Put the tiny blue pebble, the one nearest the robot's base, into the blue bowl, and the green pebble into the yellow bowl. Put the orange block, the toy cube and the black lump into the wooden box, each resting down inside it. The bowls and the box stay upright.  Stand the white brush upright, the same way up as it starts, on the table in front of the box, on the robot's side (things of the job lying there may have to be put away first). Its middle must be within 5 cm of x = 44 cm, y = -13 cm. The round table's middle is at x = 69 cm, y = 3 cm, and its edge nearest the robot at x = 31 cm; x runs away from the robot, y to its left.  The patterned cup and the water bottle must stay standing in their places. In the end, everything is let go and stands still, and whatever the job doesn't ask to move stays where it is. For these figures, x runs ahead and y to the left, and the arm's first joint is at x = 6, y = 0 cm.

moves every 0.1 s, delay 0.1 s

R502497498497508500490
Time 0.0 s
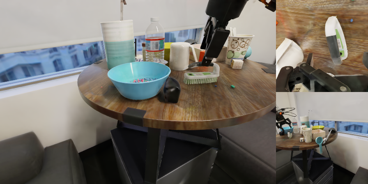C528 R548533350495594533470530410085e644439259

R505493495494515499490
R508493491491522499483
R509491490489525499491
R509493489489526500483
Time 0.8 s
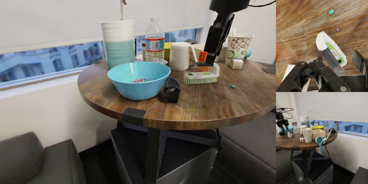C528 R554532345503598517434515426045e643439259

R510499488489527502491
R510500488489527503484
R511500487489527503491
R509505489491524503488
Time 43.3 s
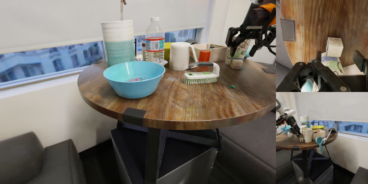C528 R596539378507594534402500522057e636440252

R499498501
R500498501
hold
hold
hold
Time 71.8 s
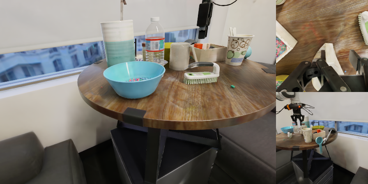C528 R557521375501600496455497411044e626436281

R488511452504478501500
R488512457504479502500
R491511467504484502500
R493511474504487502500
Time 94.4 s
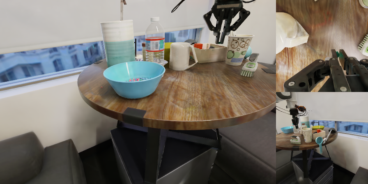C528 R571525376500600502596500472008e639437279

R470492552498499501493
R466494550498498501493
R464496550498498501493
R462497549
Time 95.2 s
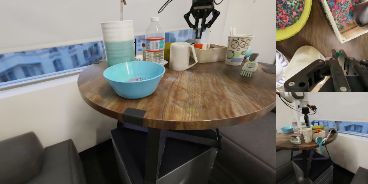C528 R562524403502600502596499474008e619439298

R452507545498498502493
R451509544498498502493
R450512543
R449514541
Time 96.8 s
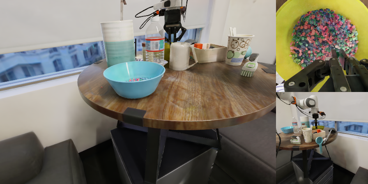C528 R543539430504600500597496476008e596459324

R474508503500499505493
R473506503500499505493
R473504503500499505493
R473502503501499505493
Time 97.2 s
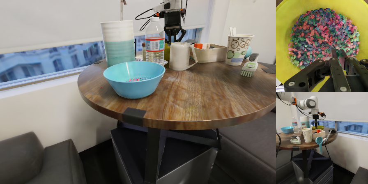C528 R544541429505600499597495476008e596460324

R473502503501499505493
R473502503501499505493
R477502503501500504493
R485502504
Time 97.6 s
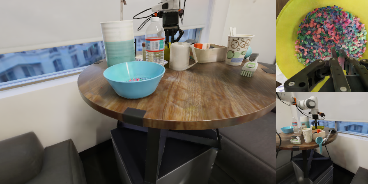C528 R540541429502600500597498477008e595461325

R493501503
R498500502
hold
hold
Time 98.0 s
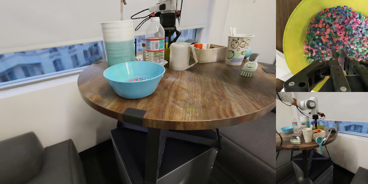C528 R537542431500600500597500477008e594462326

hold
R500500498
R501500498
R501500498
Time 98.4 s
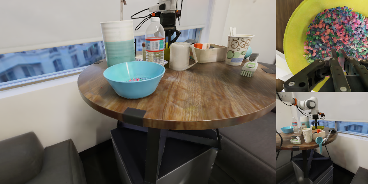C528 R537542431500600500597500476008e594462326

R501500498
R501500498
R501500498
R501500498
R501500498
R501500498
R502500498
R502500498
R501499499
R501499499
R501499499
R501499499
R501499499500500500517
R501499499500499500517
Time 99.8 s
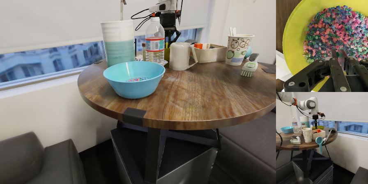C528 R537542430500600500597500476008e594462326

R501499500500499500516
R500500500500499500506
hold
hold
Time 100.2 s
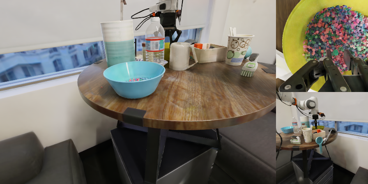C528 R537541430500600500597500476024e594462326

hold
hold
hold
hold
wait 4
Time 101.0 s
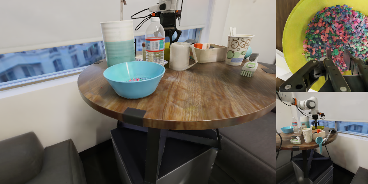C528 R537542430500600500597500477024e594462326

hold
R501491501
R501483501
R501473501
R501467500
R501467498498501499512
R502470498498501499512
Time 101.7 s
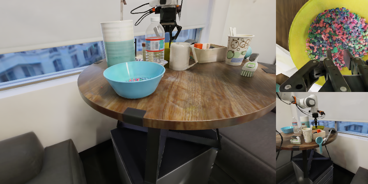C528 R536535431499600502597501477025e595461325

R501474498498501499526
R501477498498501499517
R501478498498501498533
R501478497498501498524
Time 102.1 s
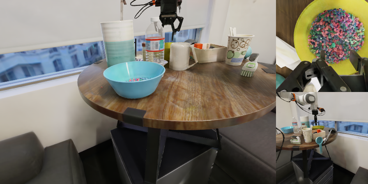C528 R537528431499600502597502478050e596460325

R501478498498501498530
R500479498498501499521
R500486499498502499513
R500492499498502499500
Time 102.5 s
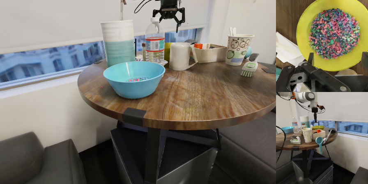C528 R537521431499600502598502478085e596460325

R500497498498502498500
R500499498497502498500
R499500498498502498500
R499500499498502498500
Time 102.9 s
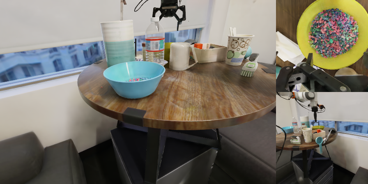C528 R537520430499600501598501478085e596461325

hold
R498500502
R499501503
R499500502
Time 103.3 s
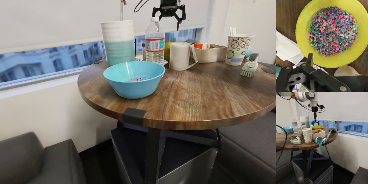C528 R537520430501600500597499476085e595462327

hold
hold
hold
hold
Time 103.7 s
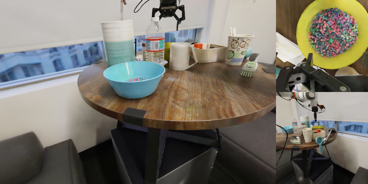C528 R537520431501600500597499476085e595463327

hold
hold
hold
hold
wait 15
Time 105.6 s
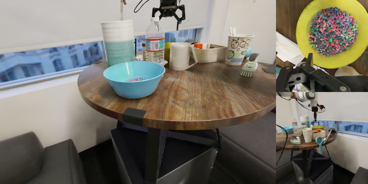C528 R537520430501600500597499476085e595462327

hold
hold
hold
hold
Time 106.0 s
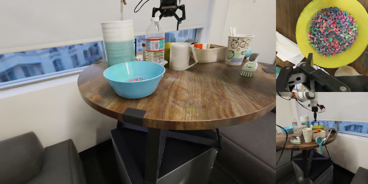C528 R537520430501600500597499476085e595462327

done
